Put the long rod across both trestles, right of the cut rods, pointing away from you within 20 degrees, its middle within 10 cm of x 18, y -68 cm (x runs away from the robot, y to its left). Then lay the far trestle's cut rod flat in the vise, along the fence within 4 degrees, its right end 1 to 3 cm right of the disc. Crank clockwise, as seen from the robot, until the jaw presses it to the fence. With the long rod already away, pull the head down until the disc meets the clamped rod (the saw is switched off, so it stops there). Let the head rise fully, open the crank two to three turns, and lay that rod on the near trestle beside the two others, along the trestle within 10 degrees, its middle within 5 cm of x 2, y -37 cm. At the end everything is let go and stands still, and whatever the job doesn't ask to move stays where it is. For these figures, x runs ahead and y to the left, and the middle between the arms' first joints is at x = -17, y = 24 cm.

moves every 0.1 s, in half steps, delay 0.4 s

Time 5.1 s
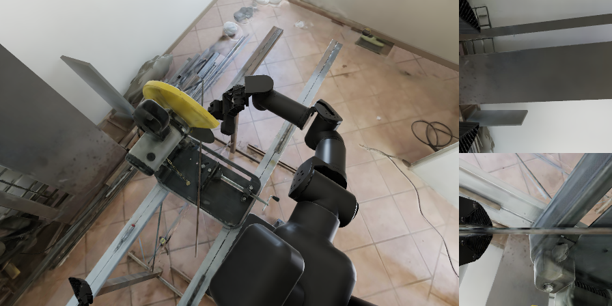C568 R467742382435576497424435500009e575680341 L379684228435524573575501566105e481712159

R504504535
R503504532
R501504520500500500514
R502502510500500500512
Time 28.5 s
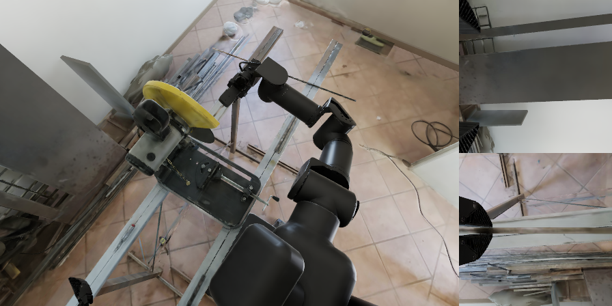C568 R500731408472594521425465557008e583678339 L379684228435524573575501566105e481712159

R502478398499492499492e542466486
R504482399497492497492e535468491
R504486402497492497492e528470493
R506492412497492497492e524472494
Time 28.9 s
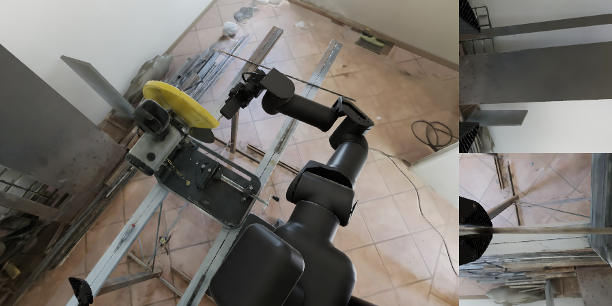C568 R500723389469593521426463555008e595673335 L379684228435524573575501566105e481712159

R507496426497494497492e517476496
R507496444497496497492e511484496
R504498466e507490498
R502500489e504496498
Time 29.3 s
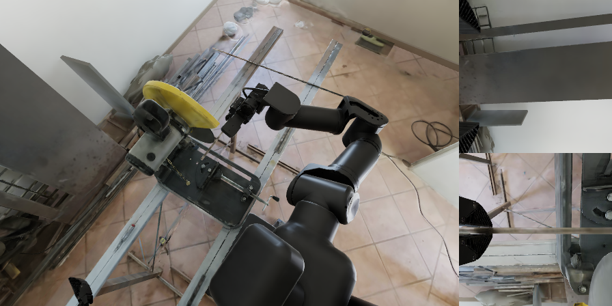C568 R501719371469593518423464553008e601667333 L379684228435524573575501566105e481712159

hold
hold
hold
hold
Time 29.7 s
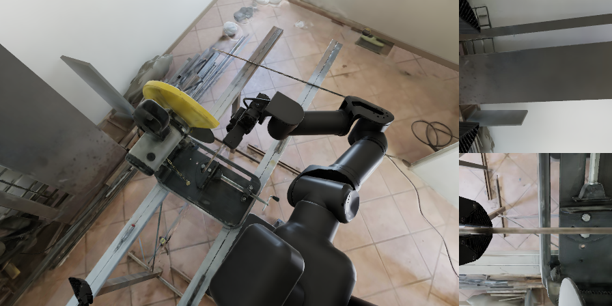C568 R502718359470594515421466551008e604664333 L379684228435524573575501566105e481712159

R500504497e500502500
R495510488e493508502
R488520474500498497492e488514505
R482524460e481518510
R477526450501496499492e477518511
R475524443e472518513
